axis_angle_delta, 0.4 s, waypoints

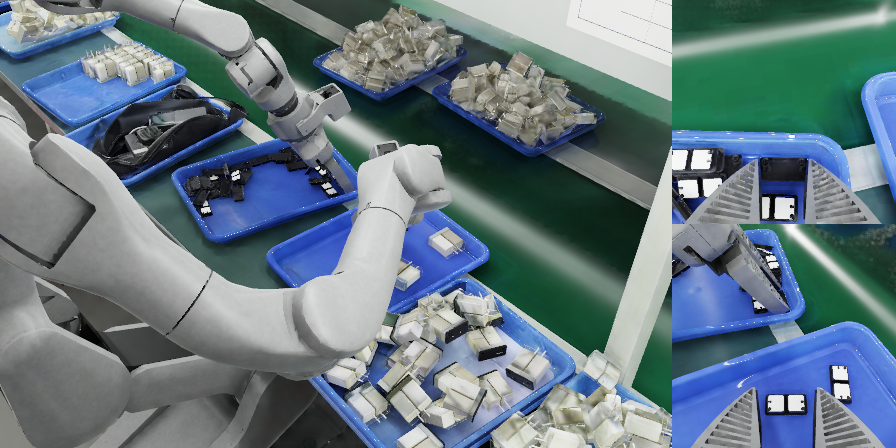R 597 -49 48, 29 58 -76, 90 -44 1, 50. L 657 107 23, 47 -9 -88, -20 -98 -1, 40. Camera -121 -813 910, 49 59 -64, 77 -64 -1

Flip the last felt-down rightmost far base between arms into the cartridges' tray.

right position: -0.4 -0.5 1.6; rotation: 0.28 0.91 -0.32 0.1; gripper: 3.4
left position: -0.1 0.3 0.7; rotation: -0.05 0.97 -0.25 0.4; gripper: 3.4
